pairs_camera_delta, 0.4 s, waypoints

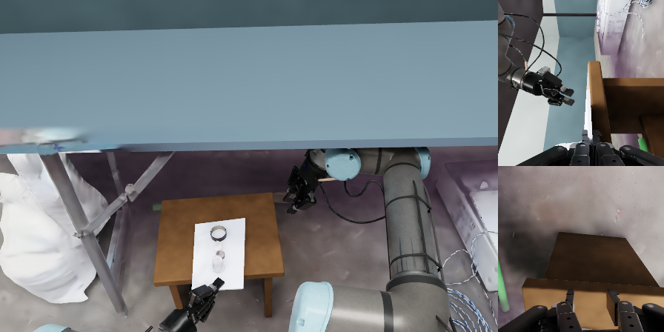R 115 108 1156, -42 71 57, 18 68 -71, 40. L -77 299 1034, 62 -56 55, 4 72 70, 5. Camera 1233, -3 -72 -70

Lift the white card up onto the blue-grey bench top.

R: position x=+0 y=+0 z=+0 grip=-1 | L: position x=+22 y=-100 z=-116 rotation rx=+0.4 ry=+6.4 rz=+6.3 grip=-5
